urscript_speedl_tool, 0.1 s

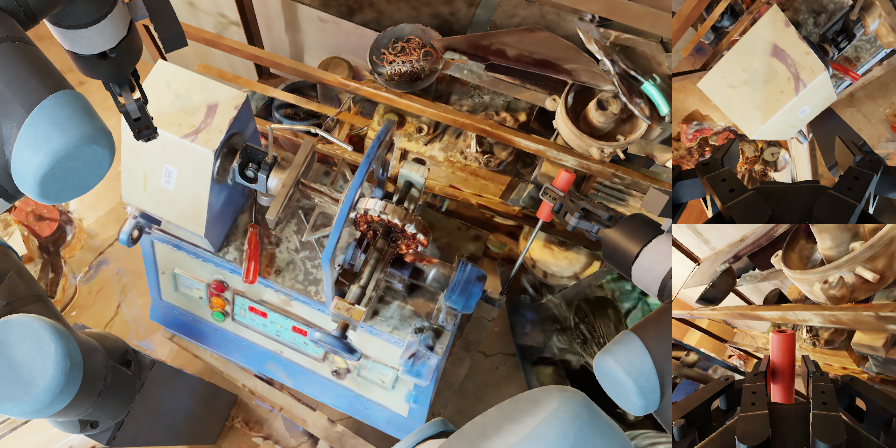R 301 799 316, -45 53 72, 83 55 10, 28. L -249 666 386, -4 100 -1, 43 1 -90, 85. Camera 971, -1 94 33, 100 1 0

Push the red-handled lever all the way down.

speedl(in_tool([-0.004, 0.019, 0.019, 0.02, 0.06, 0.10]), a=5) # right
rq_move(170) # right
speedl(in_tool([0.000, 0.000, 0.000, 0.00, 0.00, 0.00]), a=5) # left
rq_move(0) # left
